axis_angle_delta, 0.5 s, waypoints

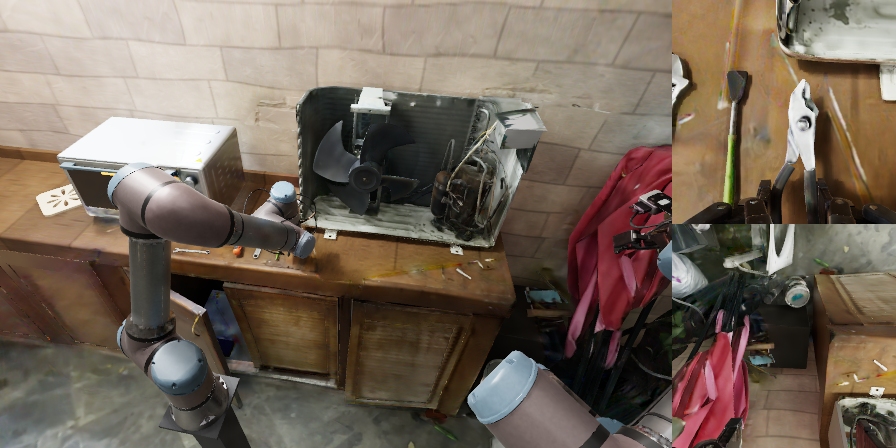R 371 -535 422, 49 -1 -87, -1 100 -2, 88. L 574 366 41, 17 1 -98, 5 -100 0, 39. Camera -341 33 1069, 71 14 -69, 19 -98 0

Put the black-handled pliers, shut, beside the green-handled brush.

right gripper: 8.8
left position: -0.2 -0.1 -2.5; rotation: -0.01 -0.03 1.00 0.8; gripper: 0.0
